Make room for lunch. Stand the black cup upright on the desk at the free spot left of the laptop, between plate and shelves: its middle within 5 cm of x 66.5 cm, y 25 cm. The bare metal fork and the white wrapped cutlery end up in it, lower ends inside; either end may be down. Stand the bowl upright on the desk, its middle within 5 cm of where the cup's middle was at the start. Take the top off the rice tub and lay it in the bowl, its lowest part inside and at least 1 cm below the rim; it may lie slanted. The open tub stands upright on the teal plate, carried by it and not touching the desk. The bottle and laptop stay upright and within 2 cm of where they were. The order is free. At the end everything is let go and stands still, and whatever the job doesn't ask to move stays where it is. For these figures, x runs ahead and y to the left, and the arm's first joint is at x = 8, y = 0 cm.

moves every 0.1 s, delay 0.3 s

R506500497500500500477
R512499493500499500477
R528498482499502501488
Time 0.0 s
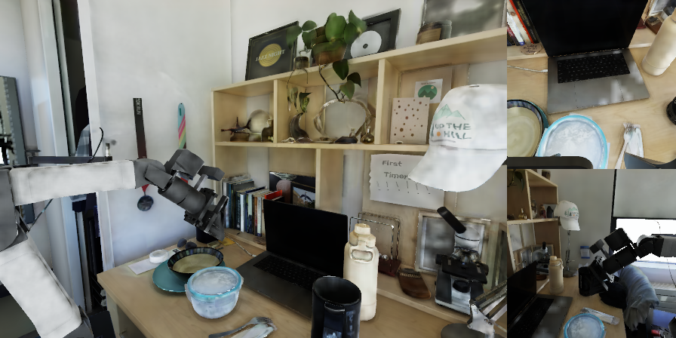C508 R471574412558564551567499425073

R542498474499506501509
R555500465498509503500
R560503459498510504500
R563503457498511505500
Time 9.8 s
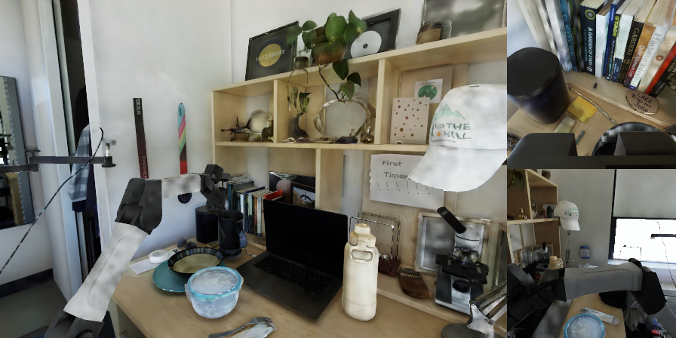C508 R462591501517559579597502478007

R504510501498501499493
R502514501496501500493
R501511511498501499493
R501508520499501498493
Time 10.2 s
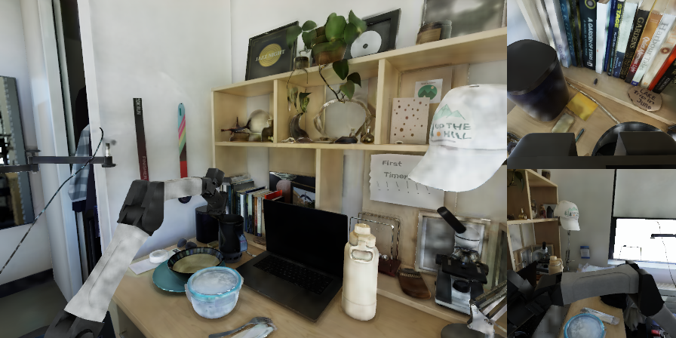C508 R462595501516560578597502478008

R502506516499501498540
R501505508499501499540
R499505500498500500538
R501498499499501500516
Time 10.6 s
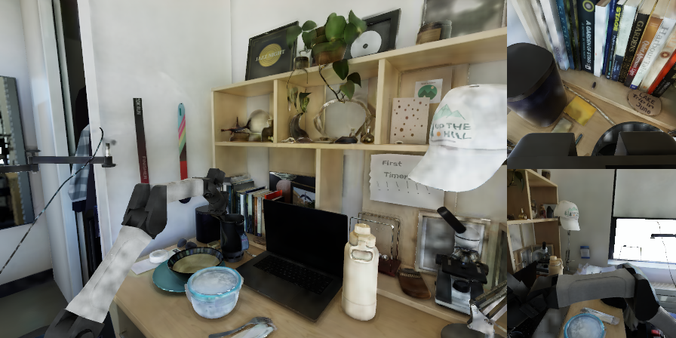C508 R463596505518559578597501477010

R502495500
R503494500
R503493501
R503493501
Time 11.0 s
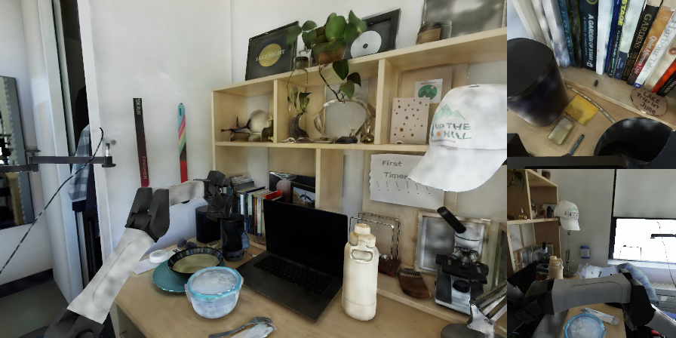C508 R462599506517561577597501477052

R502494501
R501497500
hold
hold
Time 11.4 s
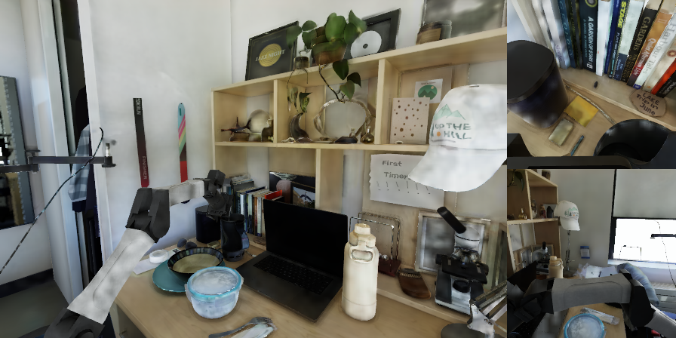C508 R462598506517561577597501477050

R500488499502499499500
R500476497504499498500
R500462490504495493500
R500447483503492488500
R495445463497486480500
R491448447491480474500
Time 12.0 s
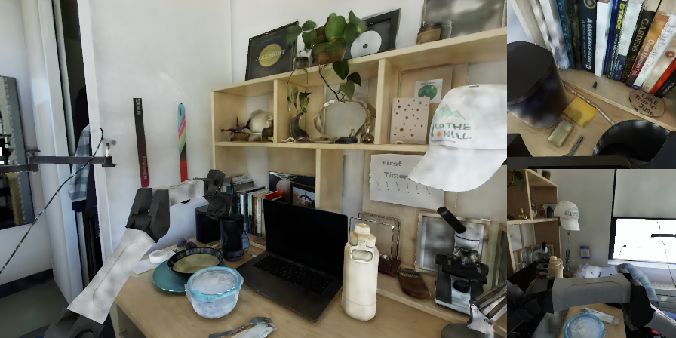C508 R463597506518561577597501477050

R485466435486476470490
R483481433484473467490
R480505432482471466500
R480518434482469465505
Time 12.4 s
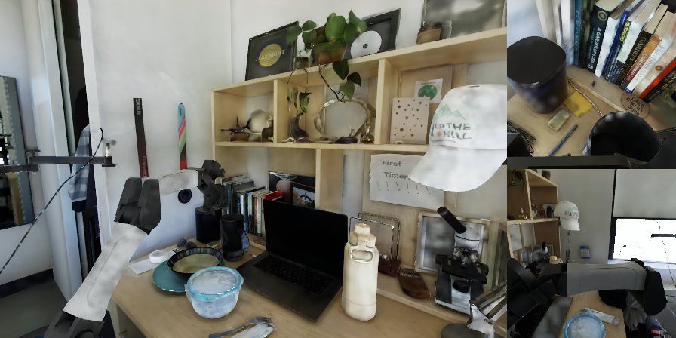C508 R461586496518562577598484490047

R477524437483467465500
R477522439485465465500
R478517441487465465500
R479515441489466466500
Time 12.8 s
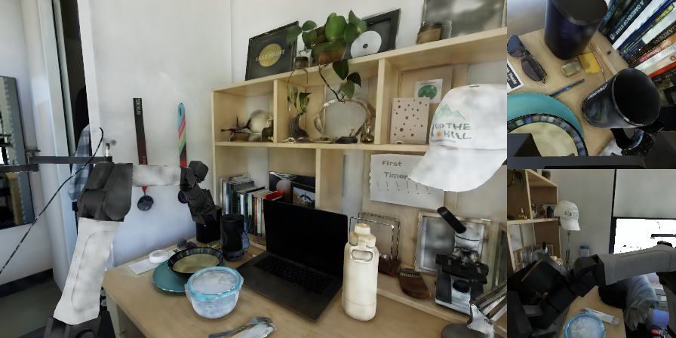C508 R454590471516573567589460522041

R479515445490468469500
R479518448491471472500
R484514461493476478500
R488510470495481482500
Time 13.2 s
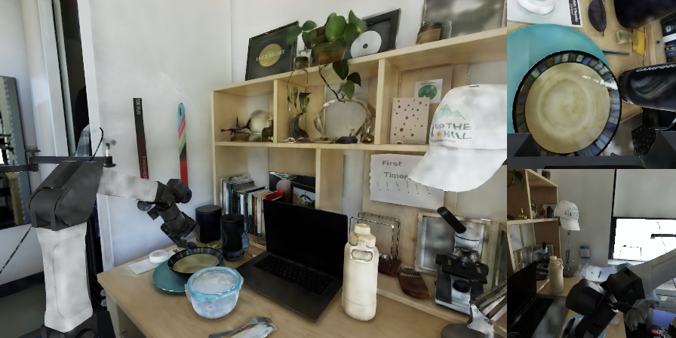C508 R446601450515580558566448554041

R494503484499487487500
R496500490501491491500
R498498496502494494500
R499497499502496496500
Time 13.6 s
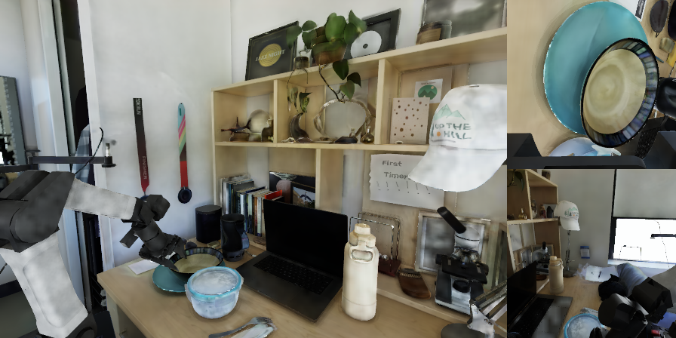C508 R439608432518583552537445575041

R499497501502497497500
R499498500502497497500
R499498500502498498500
R499498500502498498500
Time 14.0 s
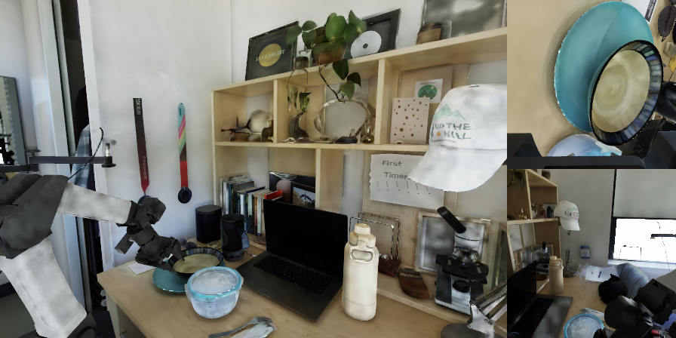C508 R438609430519583552531444577041

R499498500502498498500
hold
hold
hold
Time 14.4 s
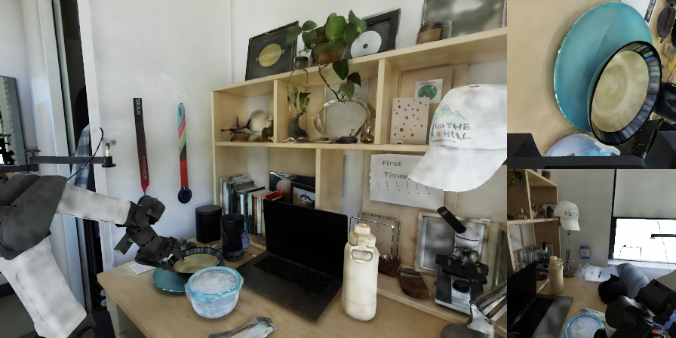C508 R438608430520582553529443577041

hold
hold
hold
R503506511503500500500
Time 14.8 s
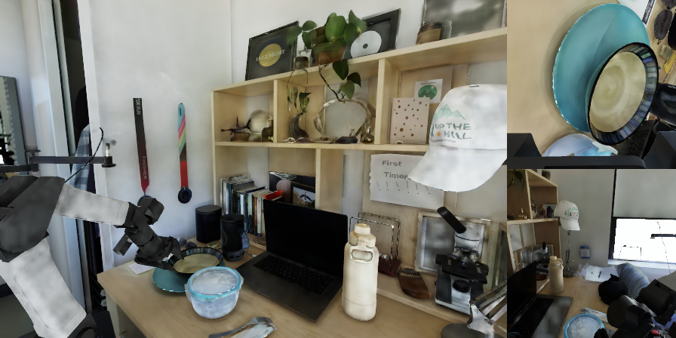C508 R438608431520581555527442577041

R506511523506500499500
R508525528504500500500
R508536527500500500500
R507533522
R506525519
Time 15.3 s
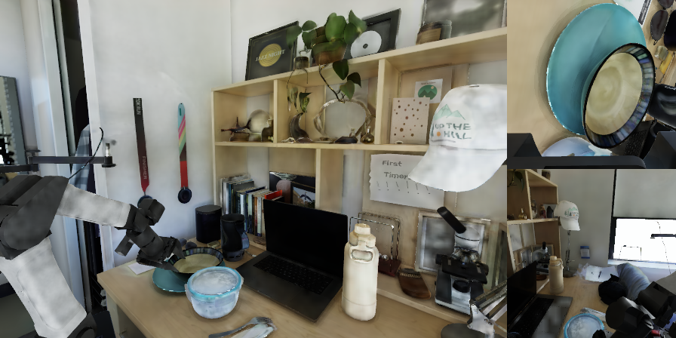C508 R438608433521580557527440575041

R507518518
R507517517
R506520513500500501500
R504523509498500501500
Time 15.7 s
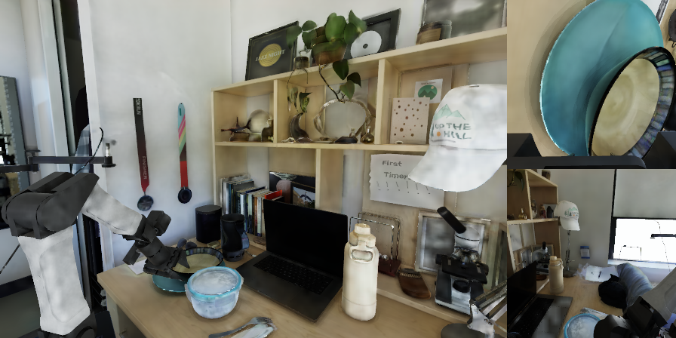C508 R440620439520581555527441577041

R503517505
R502509504
R502503503
R502503503
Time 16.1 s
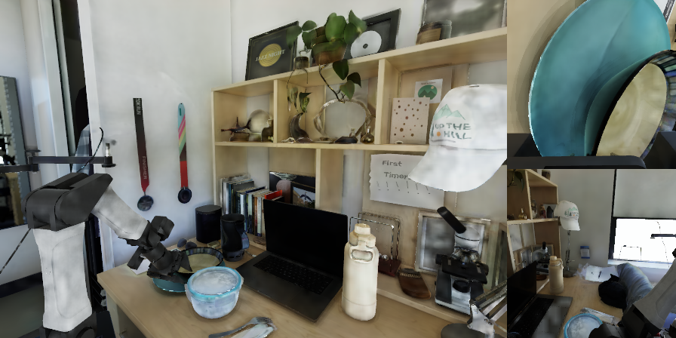C508 R441626442520581555526442577041

R502504502
R501504501
R501503501
R501502501
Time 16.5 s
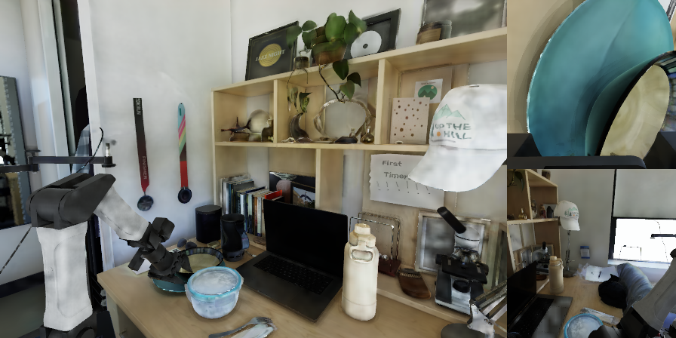C508 R441627443520581555526441577041

hold
hold
R501498502
R500498502
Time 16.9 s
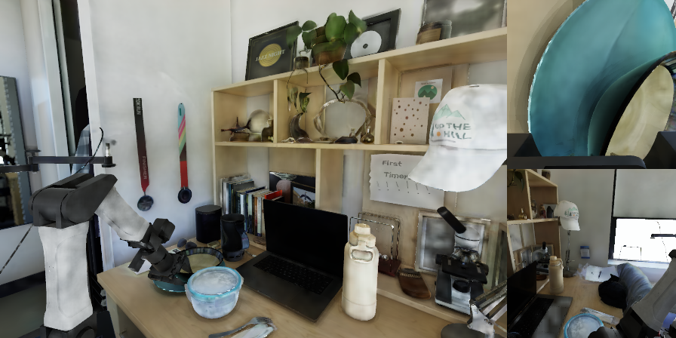C508 R441628443520582554526442577041

R500498502
R500498502
R500498502
R500498501
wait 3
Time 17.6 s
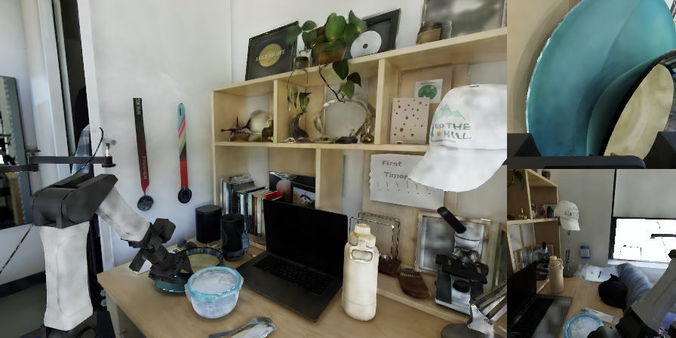C508 R442628443520582554527442577041

R500500500500500500460
R500500500500500500460
R500500500500500500473
R500499501501500500492
R500498502501500500492
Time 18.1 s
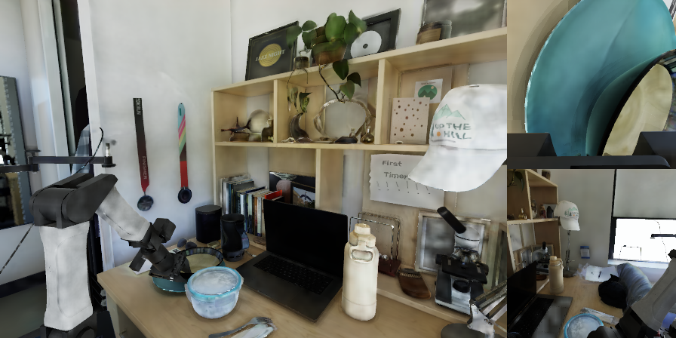C508 R442628443520581554527442577027

R501498502501500500492
R500481510504501498492
R499463518507501496492
R500438520510501495492
R504413523514502494492
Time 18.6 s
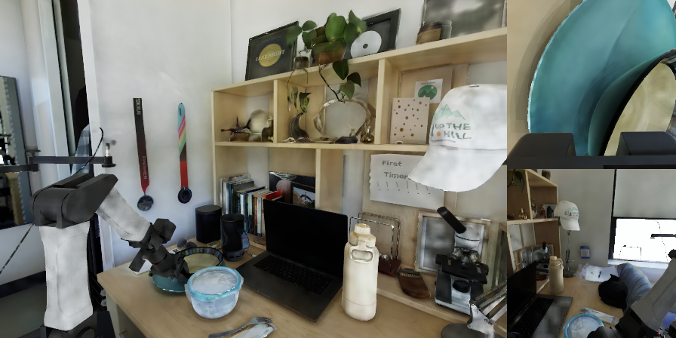C508 R441628443520582554527443578009

R512391519519505492492
R521376518524509491491
R537385499525517489491
R549404479523524489491
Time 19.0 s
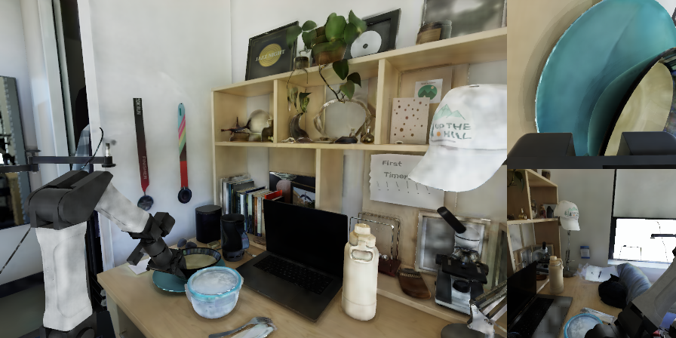C508 R439622442518586548528449581009

R561432456517531490491
R567452443512534491491
R569461443511534491491
R570463446512533489491
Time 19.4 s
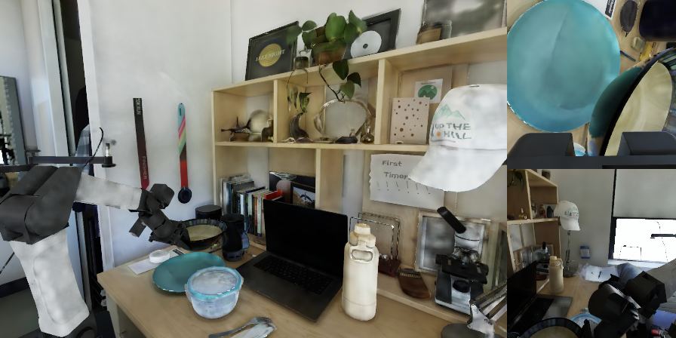C508 R446598440526578557535437569010

R573465450512532488491
R576467452512531486491
R579470454511530485491
R583472457509530485491
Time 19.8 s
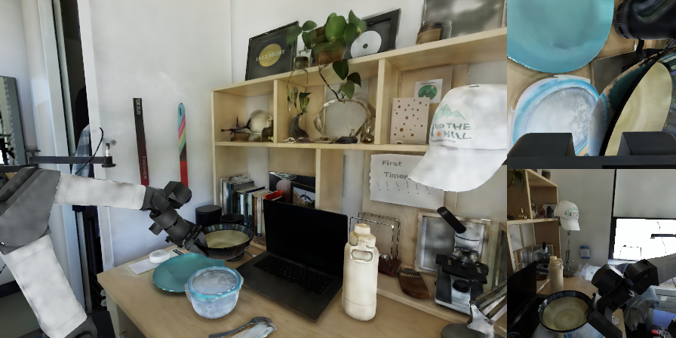C508 R466595419544579543557438554010

R586473461508530484491
R590467464509529482491
R593459464509529478491
R596455463509530476491
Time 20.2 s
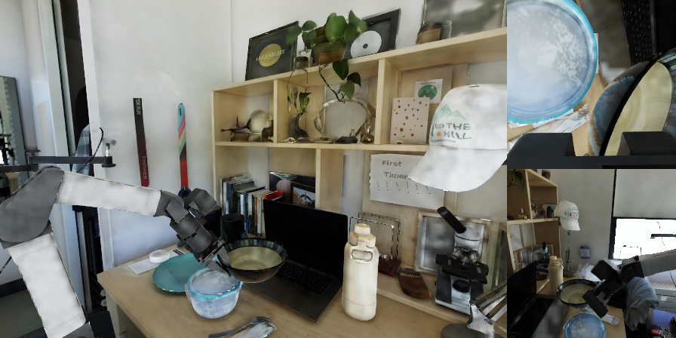C508 R482598402552580528571441538010

R599454464508529473491
R601455465507528473491
R591469473506523474491
R581480479505518475491
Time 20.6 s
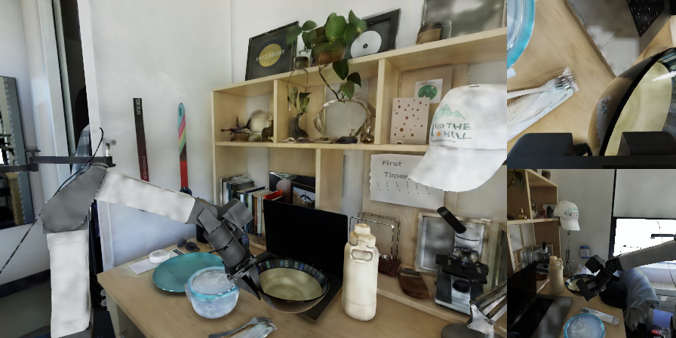C508 R505604385555583508582444514010

R561494489503512478491
R548503495502507482491
R539498500502505482491
R536489502502504481491
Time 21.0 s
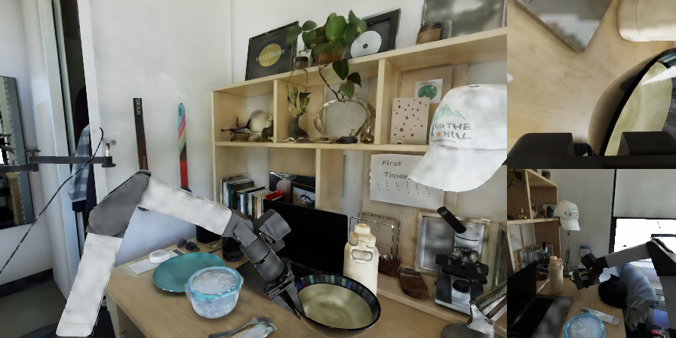C508 R526611375560580497580440496010

R531485503502503482491
R526487503502503484491
R516494502501502489491
R508502500501501494491
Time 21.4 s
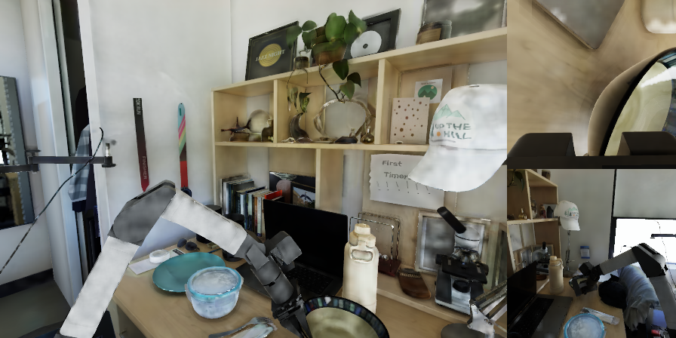C508 R529624374557582495582443495010

R504504500500501497491
R503504499500501497491
R505499499500501496538
R505498499500501496538
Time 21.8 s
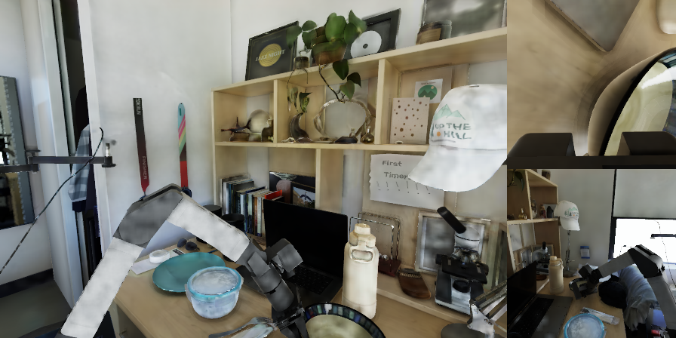C508 R528629374555584495584445495009

R505499499500501496533
R500501498499501498512
R498503497
R496504496
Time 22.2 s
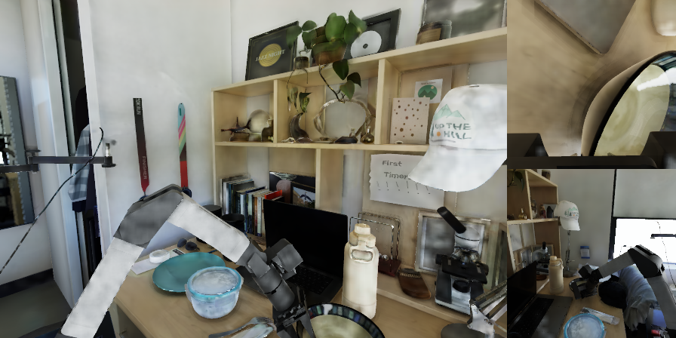C508 R530628375557582496582443495042

R495505496
R494506497
R495504498
R497502499
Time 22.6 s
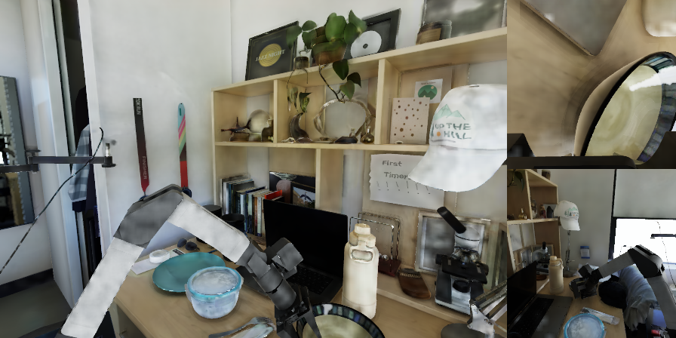C508 R531627375559581496580441494047

hold
hold
hold
hold
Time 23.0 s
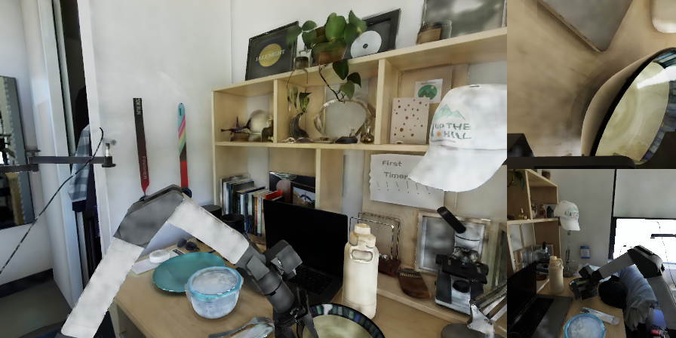C508 R530629374558581494581442494047

hold
R490491499499501502500
R481482498499501504500
R475465500499499502500
R475448504500498498500
R464443507501494494500
R453448507501491493500
R436459502499489494500
R432464500499488493500
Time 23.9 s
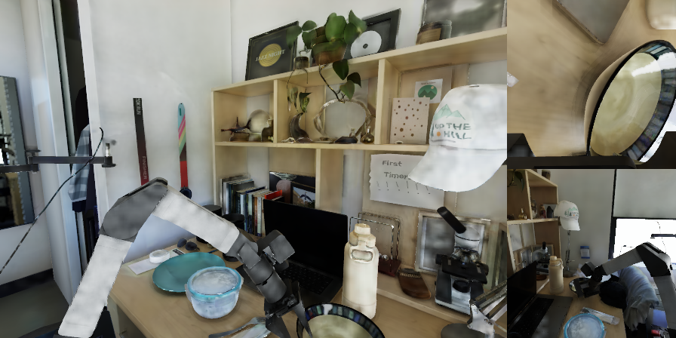C508 R524619373558581494581442496047

R430468503499489490500
R430470506500490487500
R432478514501492485483
R434485519503493483483
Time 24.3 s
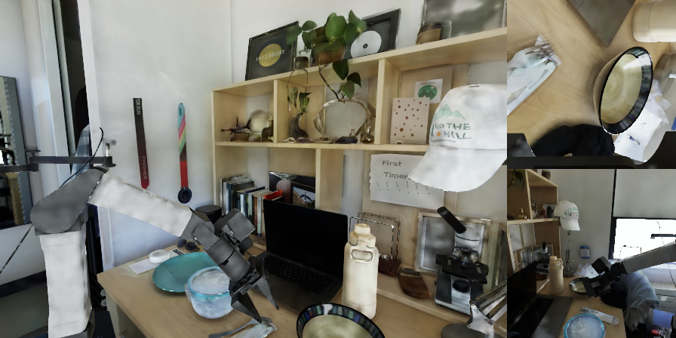C508 R503605374565576502576435503047

R438495525505495483495
R440501528507496483508
R442505532509497483500
R443506533510497483500
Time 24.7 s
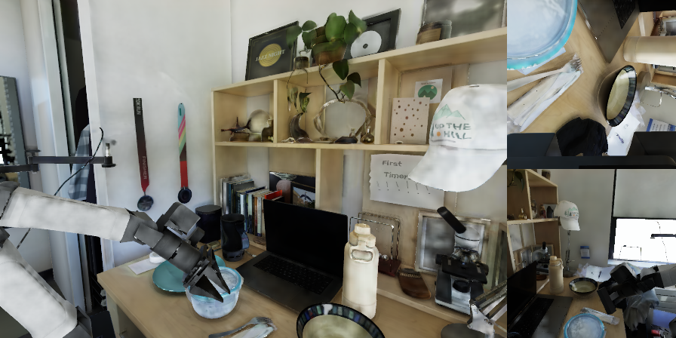C508 R479598380575565513563424513027

R443502540513495484500
R444498547515492484500
R456501544515493485500
R467506538515495486500
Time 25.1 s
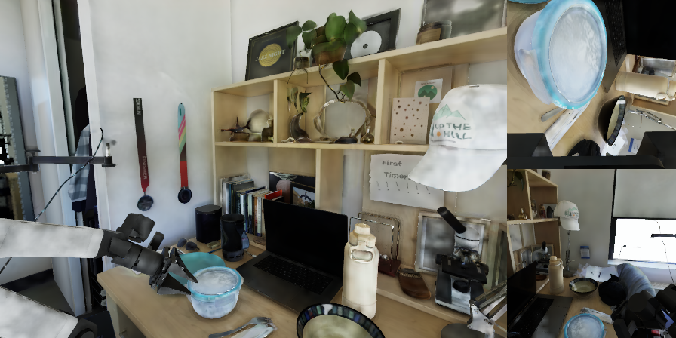C508 R457602395580552530548414519030

R487509523515500488500
R499507517515502489500
R507504512515503491500
R509501512514502491500
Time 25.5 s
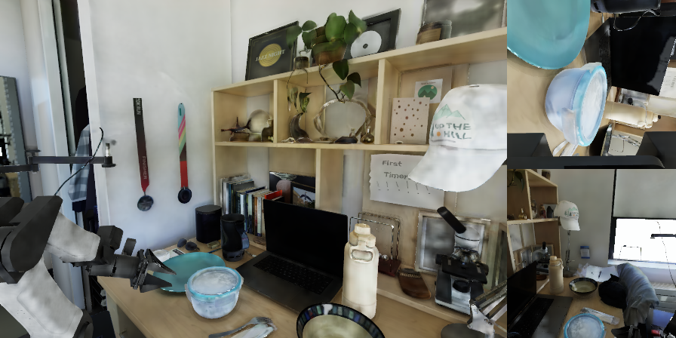C508 R441606409581538545532407520030

R511506507508502493500
R512512501502502493500
R508506502501501496500
R504499504503500497500
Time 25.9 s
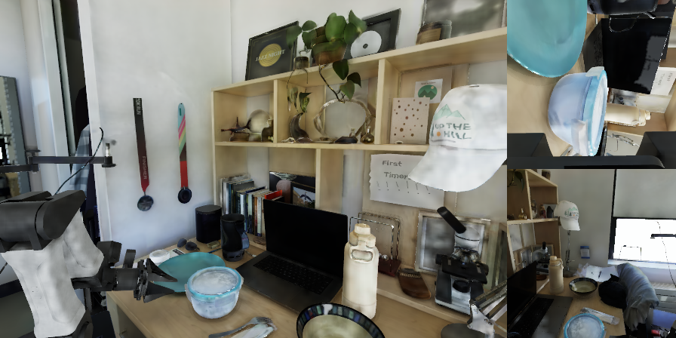C508 R443612410584527546523404514030

R501492507506500499500
R500494506505500499500
R501497503
R501499502
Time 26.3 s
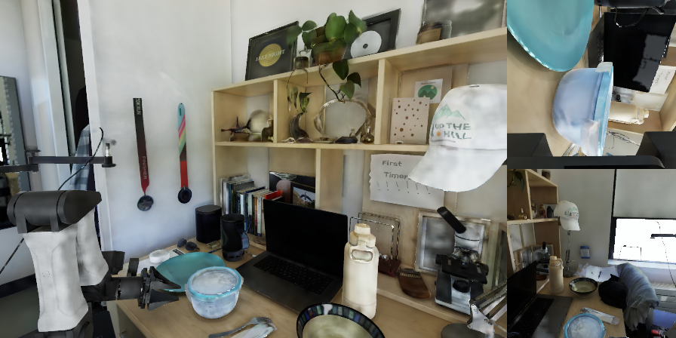C508 R445616410586524545519403515030

hold
hold
hold
hold
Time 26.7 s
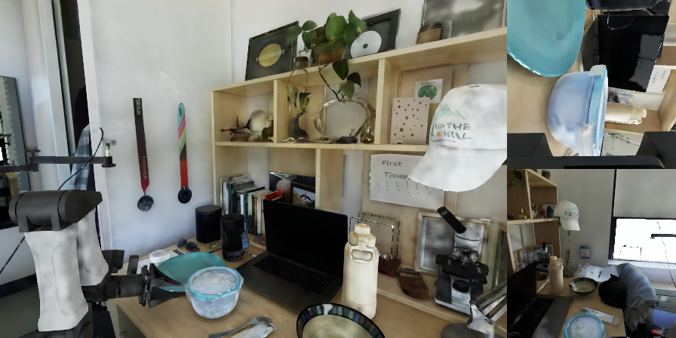C508 R445615411586522546518402512030

R505500505500498500500
R509500511501497500500
R512500513501496501500
R511500515501495501500
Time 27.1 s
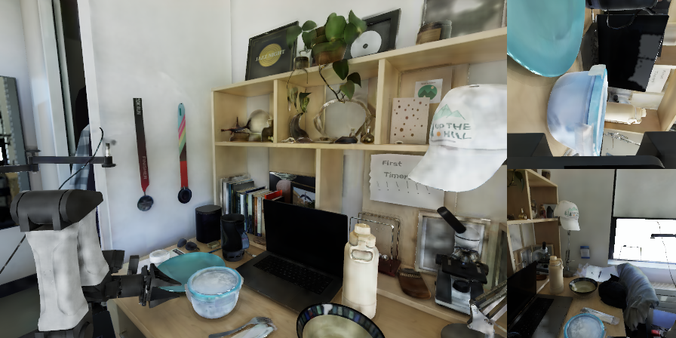C508 R445615411586522546518402512030

R511498515501496501500
R511500514501497501500
R507499513501497501500
R502498512502497501500
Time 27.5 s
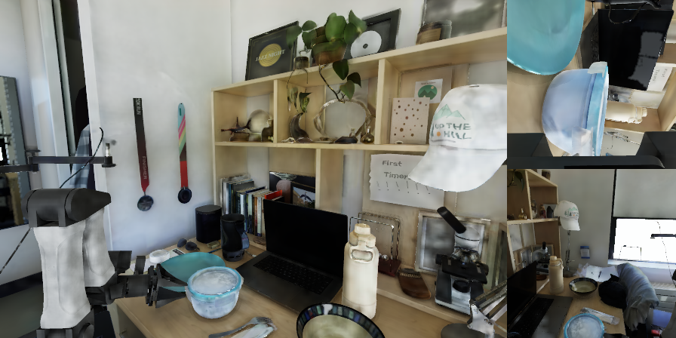C508 R449615411587522544518402513030

R500497512502496501470
R500497512503497501470
R500497511503497501483
R500496511503497501490
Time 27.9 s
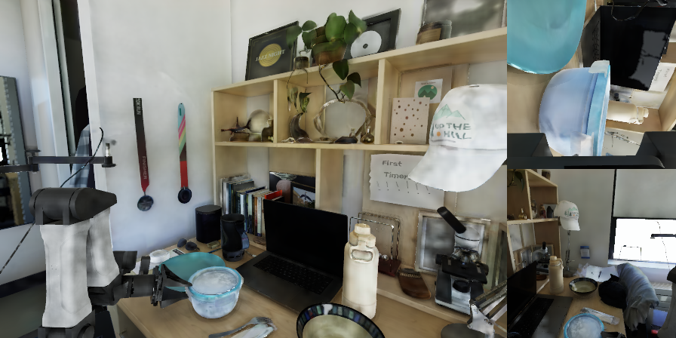C508 R452616412587523543518403515024

R500496511503497501490
R500496511503497501490
R500496511503497501490
R499497510503498501490
R499497509503498501490
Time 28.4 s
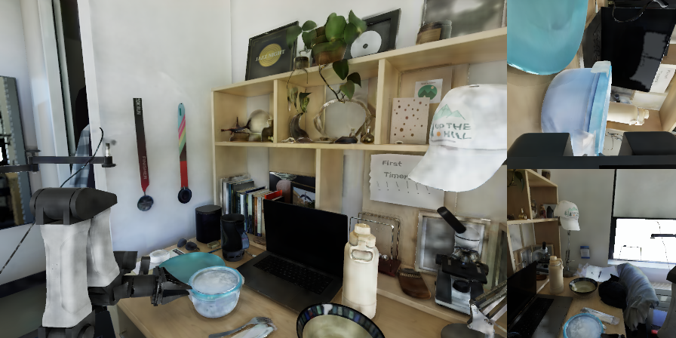C508 R453616412587523544518403515011

R499497507503498500490
R499498505
R499499503
R499499503
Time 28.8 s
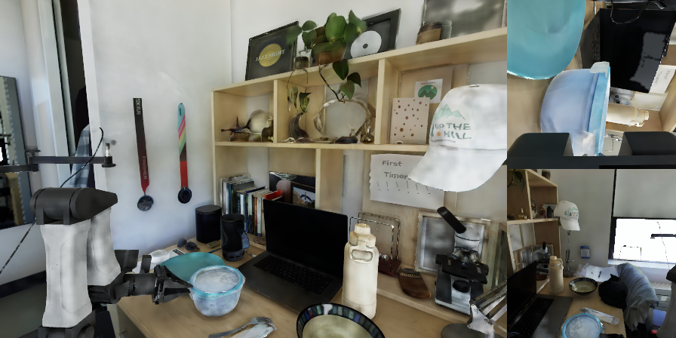C508 R453616413587523544518403515011

R499499502
hold
hold
R500490499498500497490
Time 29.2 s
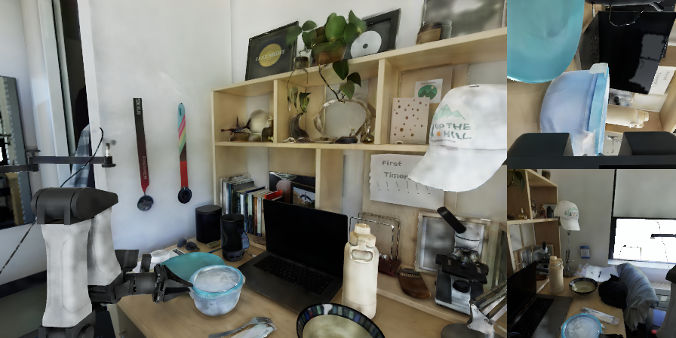C508 R453616414586523545518403514011

R500481497496500494490
R502472497494499493490
R504465496493499493490
R515451493499501494490
